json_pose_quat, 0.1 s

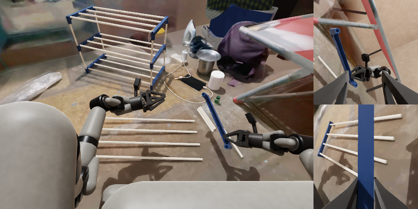R 437 -255 156, 46 73 -50, 31 -66 -68, 20. L 540 32 294, 22 -97 7, -43 -3 90, 44. Base. Camera 65 60 747, 69 -1 -72, 0 -100 1
{"right": {"position": [0.437, -0.255, 0.156], "rotation": [0.409, -0.865, -0.045, -0.289], "gripper": 0.020}, "left": {"position": [0.540, 0.032, 0.294], "rotation": [0.692, 0.677, -0.074, 0.237], "gripper": 0.044}, "base": [0.000, 0.000, 0.000]}

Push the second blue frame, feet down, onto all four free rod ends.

{"right": {"position": [0.431, -0.219, 0.173], "rotation": [0.484, -0.823, -0.040, -0.294], "gripper": 0.000}, "left": {"position": [0.542, 0.025, 0.295], "rotation": [0.692, 0.678, -0.074, 0.237], "gripper": 0.045}}
